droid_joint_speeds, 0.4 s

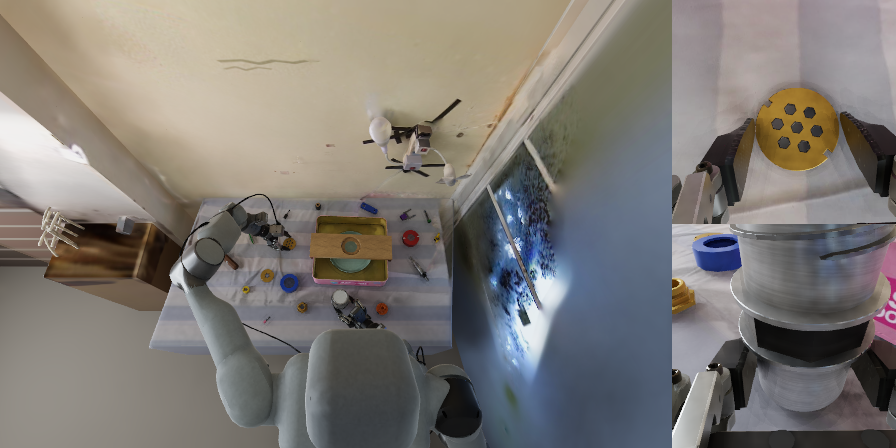R joints -95 69 8 110 -1 0 -14, 316 32 24, 68 64 -34, 69 -73 0, 56. L joints -27 -57 117 -49 -72 -23 55, 559 246 10, 0 -53 -85, -100 0 0, 55. Camera 36 25 1293, 43 1 -90, 0 -100 -1

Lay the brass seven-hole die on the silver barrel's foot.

[0.00, 0.00, 0.00, 0.00, 0.00, 0.00, 0.00, 0.58, -0.01, 0.01, 0.01, -0.03, 0.01, 0.00, -0.03, 0.60]
